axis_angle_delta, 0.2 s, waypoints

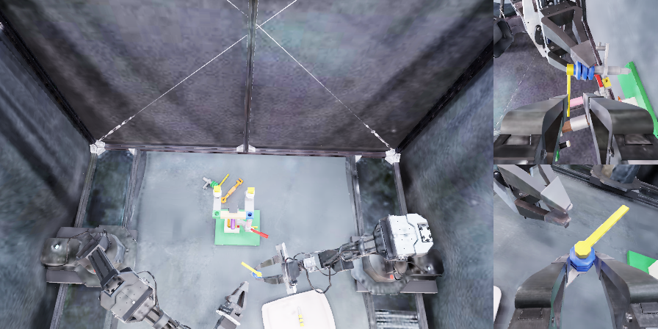R -55 -46 106, -19 94 -28, 93 26 26, 23. L -95 -5 125, 84 -54 -6, 12 30 -95, 15. Camera -214 17 1256, 43 -1 -90, 2 -100 3

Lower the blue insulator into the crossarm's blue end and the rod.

right position: 2.2 3.5 4.9; rotation: 0.79 -0.07 -0.61 11.3; gripper: 0.0
left position: -0.1 -0.1 0.2; rotation: -0.53 0.79 0.32 0.3; gripper: 1.5
